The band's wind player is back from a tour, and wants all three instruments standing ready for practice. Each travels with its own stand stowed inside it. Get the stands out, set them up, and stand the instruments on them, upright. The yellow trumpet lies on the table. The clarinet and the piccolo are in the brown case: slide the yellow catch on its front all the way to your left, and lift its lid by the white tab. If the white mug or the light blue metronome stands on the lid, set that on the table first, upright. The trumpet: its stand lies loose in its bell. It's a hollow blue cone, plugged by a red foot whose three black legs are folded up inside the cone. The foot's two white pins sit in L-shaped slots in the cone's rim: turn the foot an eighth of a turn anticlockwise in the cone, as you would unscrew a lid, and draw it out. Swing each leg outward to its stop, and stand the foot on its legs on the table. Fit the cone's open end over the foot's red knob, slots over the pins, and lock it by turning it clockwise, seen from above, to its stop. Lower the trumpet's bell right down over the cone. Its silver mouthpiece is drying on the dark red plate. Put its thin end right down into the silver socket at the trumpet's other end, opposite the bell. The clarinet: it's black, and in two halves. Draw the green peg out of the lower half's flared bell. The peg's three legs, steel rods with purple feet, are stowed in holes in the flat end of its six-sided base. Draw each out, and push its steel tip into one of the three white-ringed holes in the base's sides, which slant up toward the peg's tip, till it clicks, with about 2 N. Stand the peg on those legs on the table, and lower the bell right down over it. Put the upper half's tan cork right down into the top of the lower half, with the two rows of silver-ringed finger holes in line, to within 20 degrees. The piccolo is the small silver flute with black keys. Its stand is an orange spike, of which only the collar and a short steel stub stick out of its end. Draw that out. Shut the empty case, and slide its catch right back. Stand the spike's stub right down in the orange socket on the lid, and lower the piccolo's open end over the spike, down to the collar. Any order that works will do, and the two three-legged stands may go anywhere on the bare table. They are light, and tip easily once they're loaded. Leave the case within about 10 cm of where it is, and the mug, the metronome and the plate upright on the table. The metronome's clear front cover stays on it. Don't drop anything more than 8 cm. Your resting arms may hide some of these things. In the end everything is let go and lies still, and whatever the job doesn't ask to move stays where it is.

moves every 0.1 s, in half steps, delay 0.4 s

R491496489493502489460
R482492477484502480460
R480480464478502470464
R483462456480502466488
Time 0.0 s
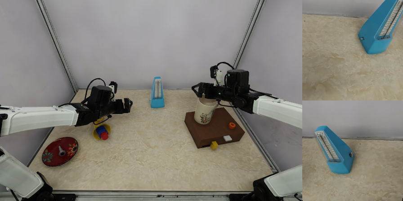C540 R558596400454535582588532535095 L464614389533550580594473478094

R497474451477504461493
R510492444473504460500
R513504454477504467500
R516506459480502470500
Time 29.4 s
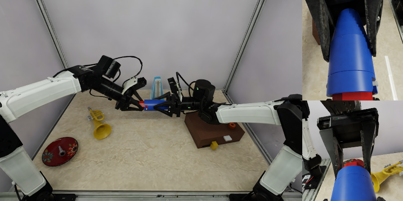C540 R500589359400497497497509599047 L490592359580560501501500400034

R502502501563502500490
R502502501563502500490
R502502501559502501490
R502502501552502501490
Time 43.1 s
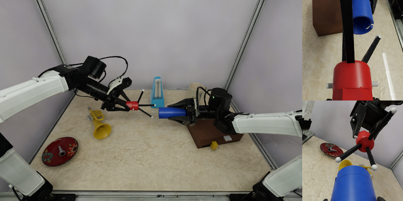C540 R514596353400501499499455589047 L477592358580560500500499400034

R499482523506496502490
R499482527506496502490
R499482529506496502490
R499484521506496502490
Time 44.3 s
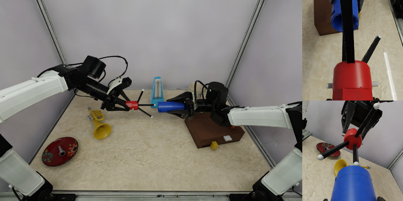C540 R514594359400501498498456590047 L476592358580560501501500400034

hold
hold
hold
hold
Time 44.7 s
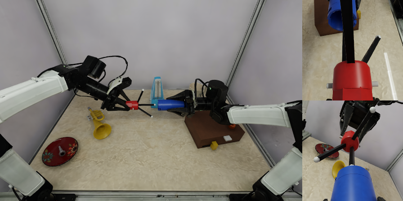C540 R514592360400500497497454589047 L477592359580560501501500400034

hold
R495502484
R492506466
R491510451
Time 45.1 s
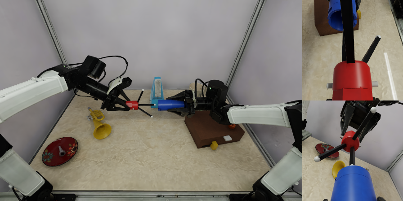C540 R514593360400500496497454589047 L477592359580560501501500400034

R493512439
R493506432
R496500437503504503490
R496502442503506503490
R496506444503508503490
R496506448501508503490
R498506455501508503490
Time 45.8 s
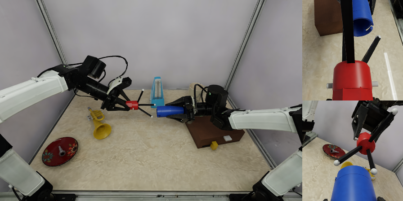C540 R512595352400501494494455589047 L477592359580560501501500400034

R501500471501508503490
R503500484501506503490
R505498491501506503490
R505500491
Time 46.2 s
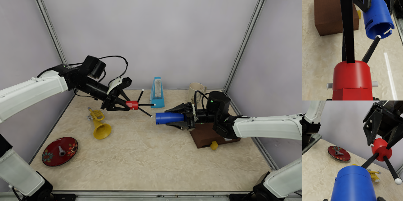C540 R511596344400501494494455589047 L477592359580560501501500400034

R497498495
R491496497
R481494500
R476492503
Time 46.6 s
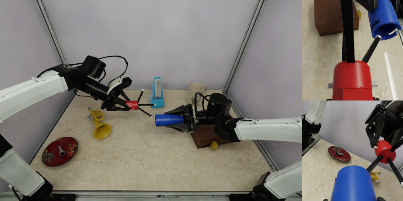C540 R511596342400501496496454589047 L477592359580560501501500400034

R468496502
R460496499
R453506491
R447512482
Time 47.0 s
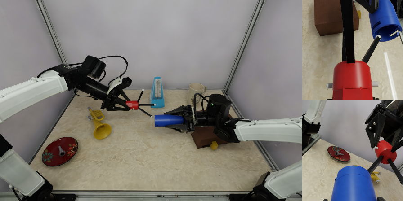C540 R509597342400501496496454589047 L477592359580560501501500400034

R449510483
R453504489503504505490
R469494498503506505490
R482486504503506505490
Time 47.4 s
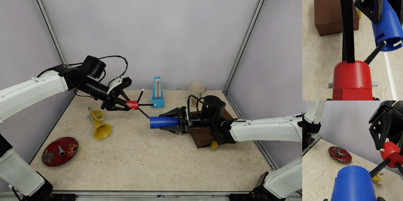C540 R503599340400502496495454589047 L477592359580560501501500400034

R517480518503504505490
R546476528503504505490
R550474527
R567470527
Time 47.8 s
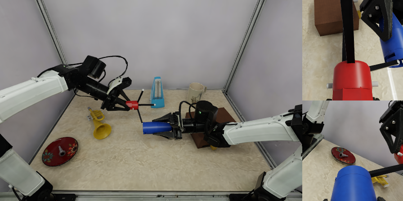C540 R499602337400503496495454589047 L477592359580560501501500400034

R573476514
R560492503496492499490
R546496520495492496490
R529498527495492496490
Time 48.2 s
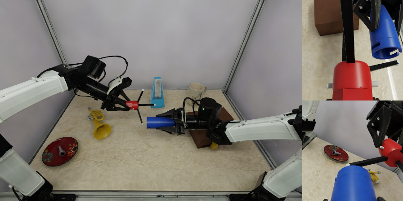C540 R505598344400500502502452588047 L477592359580560501501500400034

R518496527495492496490
R508490534496492499490
R501492534497494497490
R498496531495494496490
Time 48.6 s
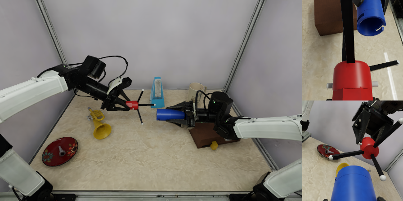C540 R513595348400499501501452588047 L477592359580560501501500400034

R497498527495494496490
R499498521496494499490
R499502515496496499490
R500502513
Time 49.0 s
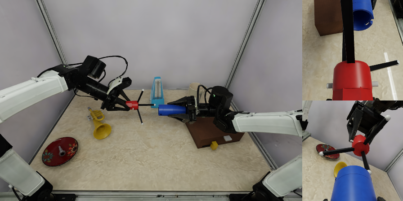C540 R514593354400499500500452588047 L477592359580560501501500400034

R497498514
R498494518
R499496523
R499500515
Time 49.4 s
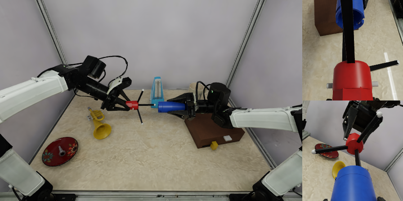C540 R514593357400500499499452588047 L477592359580560501501500400034

R499504508495498496490
R499506504495498496490
R499504502
hold
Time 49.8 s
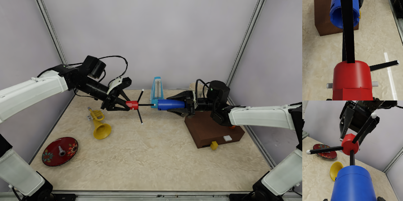C540 R514591360400499499499451587047 L477592359580560501501500400034

hold
hold
hold
R501504503
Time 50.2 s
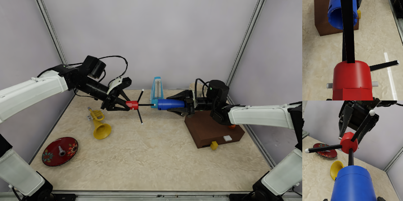C540 R514592360400500499499453588047 L477592359580560501501500400034

R501504503
hold
hold
hold
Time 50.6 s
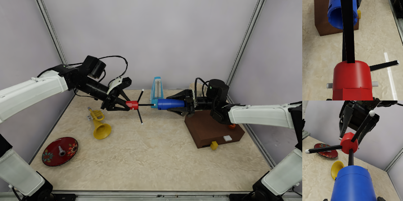C540 R514591360400500498498453588047 L477592359580560501501501400034

hold
R490498499501498503490
R481500500
R475500500
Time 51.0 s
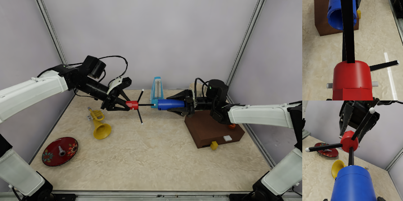C540 R514592360400501498498454589047 L477592359580560501501501400034

R472496501
R470496507
R470498515
R474508534
R478516541
R473520548
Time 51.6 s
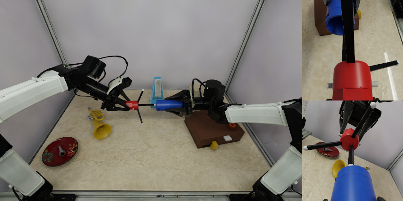C540 R511593361400501496496454589047 L477592359580560501501501400034

R473520548
R479512537
R476508528
R475504519
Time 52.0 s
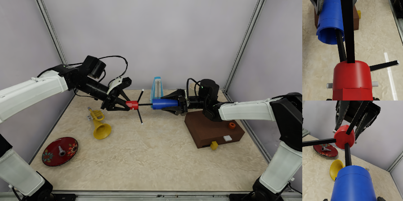C540 R507596366400501495495454589047 L477592359580560501501501400034

R471500518
R470502515
R473500510
R476498509
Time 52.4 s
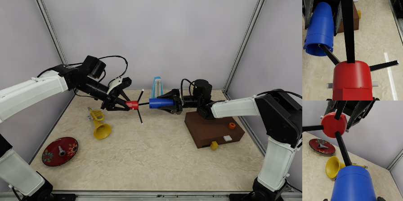C540 R504599371400501495495454589047 L477592359580560501501501400034

R477498507
R475498506
R474500508
R477498505
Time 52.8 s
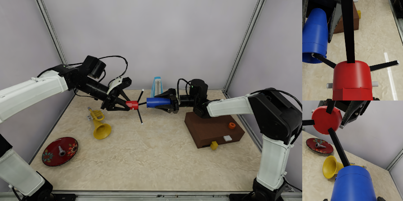C540 R501601374400501495495454589047 L477592359580560501501501400034

R482496503
R487496502
R489496501
R489494501
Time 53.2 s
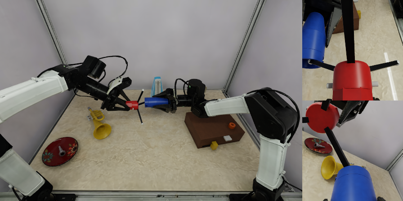C540 R499601375400501495495454588047 L477592359580560501501501400034

R492496499
R494496500
R496496499
hold
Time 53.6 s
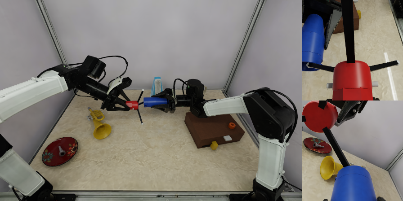C540 R498601375400501496496453588047 L477592359580560501501501400034

hold
hold
hold
R529506501
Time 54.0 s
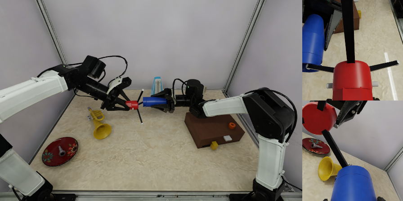C540 R497601375400500497497453588047 L476592359580560501501501400034

R558510503
R571514503
R589518500493502496490
R595504494493502496490
R571494475484504491490 L506514487507510511490
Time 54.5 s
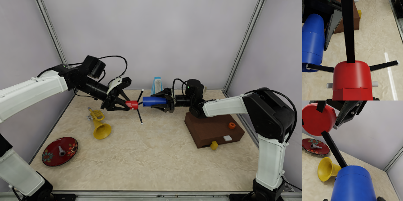C540 R498601375400499497498452588047 L476592359580560501501501400034

R546490463477506486490 L510530476512520521490
R527500456467512478490 L511542468519526532490
R520518458461516472490 L504552470523528539490
R520536460456520466490 L496554473526528542490
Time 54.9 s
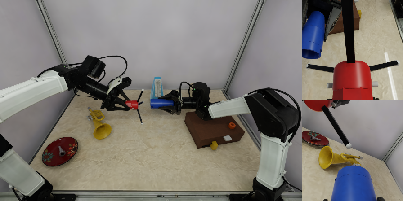C540 R509606378400502503502457590047 L476592359580560501501501400034

R522548465453524463490 L491552476530528544490
R527552465454524461490 L491552476532528544490
R529552463454524461490 L491552476532528544490
R530546461456526460490 L492550478534526545490
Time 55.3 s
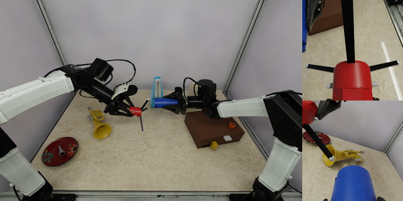C540 R510602374401511509505468595047 L481597352572569494485508401034

R530538461456526460490 L495550484535526546490
R531526464460526461490 L497548484538524544490
R532516468462526462490 L498546487540524543490
R534510469464528463490 L498544487540522543490
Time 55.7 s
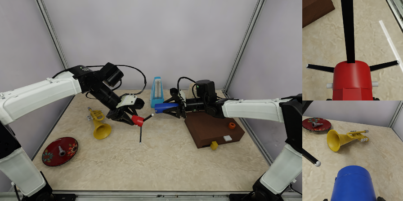C540 R511609371406530517513485598047 L483603347559580494468517407034

R535512465464528463490 L497544489543522542490
R539512460464528463490 L499546489543520542490
R541512459466528463490 L501544492545520542490
R546510458466530461490 L500544494545520542490
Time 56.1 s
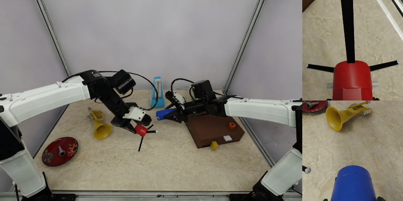C540 R512613369415548521522497597047 L486609341547588499453523415034

R546510458466530461490 L499546496545522542490
R546512456466528461490 L500542500545522542490
R547518454465528459490 L500536500545524542490
R547528453463530458490 L503532503545524542490
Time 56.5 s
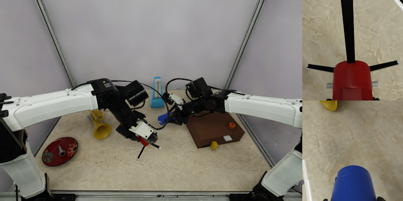C540 R514617365430568522537507593047 L490616334532594510436529429034

R546538450460530455490 L504526506543526542490
R549544447461530453490 L505522510543526542490
R550540445461530453490 L506520513542528544490
R551536443463530454490 L508520515544528546490
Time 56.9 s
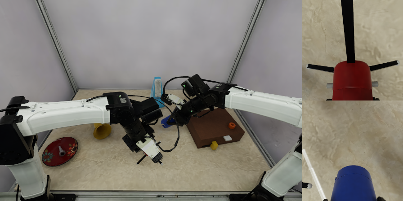C540 R517616361445580522550510586047 L494623329519596521422528443034

R551532441463530452490 L511518516544528546490
R550530439465532453490 L511516518543530548490
R552528437466532451490 L509514522544530551490
R552524439470530452490 L509518524543528548490
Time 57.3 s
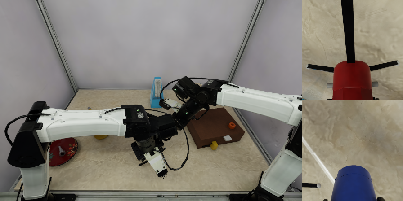C540 R519622355463592516562512578047 L500628326509594532412523459034

R552518444473528455490 L506524525543528548490
R550510458478522465490 L491514527535520539490
R547506467483514475490 L482514528530514531490
R541500478487510483490 L475508530525508521490
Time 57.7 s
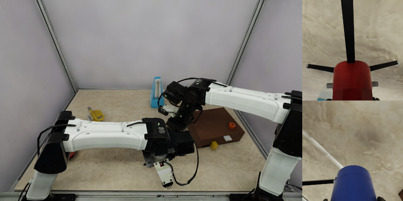C540 R521626349483598508573508568047 L507634324501590544404513475034

R535500482490506486490 L477502530522504516490
R530498485489504488490 L474502527520504517490
R530498485491502489490 L475498525518502516490
R526500485491502491490 L475506525518502516490
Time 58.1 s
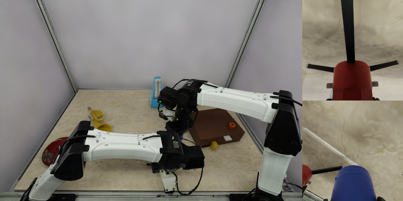C540 R524628346493600504579503561046 L510639324496586550402506483034

R522502491492500493490 L473514525518502516490
R515502492495500496490 L473514525518502516490
R508502496 L473516525517502518490
L475512525518502516490
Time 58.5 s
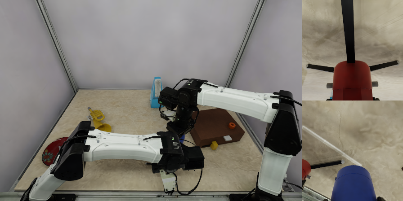C540 R526628345496600502580502561047 L510640324497586551402506484034

L475514525518502516490
L473520525517502518490
L471524524517502518490
L472526522515502518490
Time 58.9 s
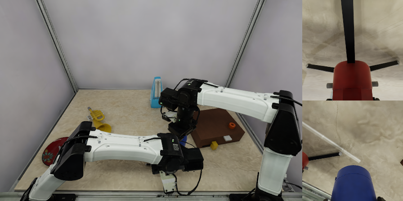C540 R527628344498600500580501560047 L510642324497586551402506484034

L472524520513502517490
L475522519509500516490
L474522521508498513490
L474522521508498513490
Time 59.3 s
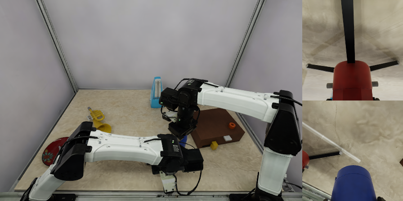C540 R528628344498600500580501560047 L510643325497584554401506485034

L475522519508498513490
L477518518506498513490
L478518514503498511490
R498496499 L478518514503498511490
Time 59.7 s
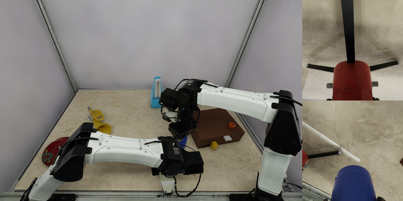C540 R528628344499600500580501561047 L510643325497583556401505486034

L478518514503498511490
L481516513503498511490
L482516511501496509490
L482516511501496509490
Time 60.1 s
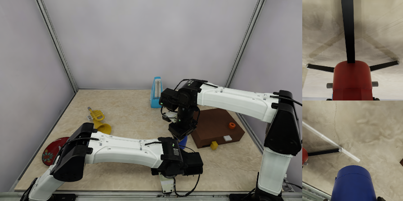C540 R528628344499600500579501561047 L509643326496582557401504487034

L492508506501498504528
L502500501500500500528
L502500501500500500527
L500494500
L497490501
